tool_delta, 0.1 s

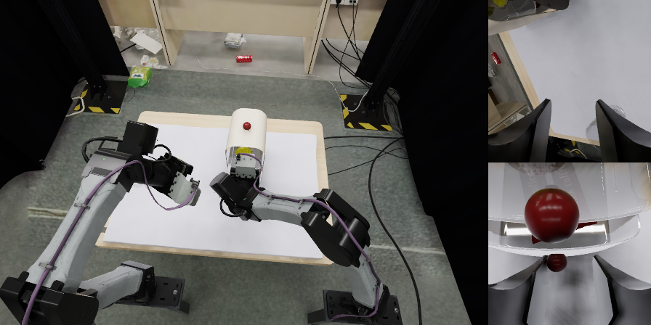R 18 833 448, 15 49 86, 99 -8 -13, 40. L -170 650 372, 53 80 29, -39 53 -75, 42. Camera 880, 1 84 54, 100 -1 0

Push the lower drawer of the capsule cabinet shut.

R526486517505504504499 L500500500500500500501
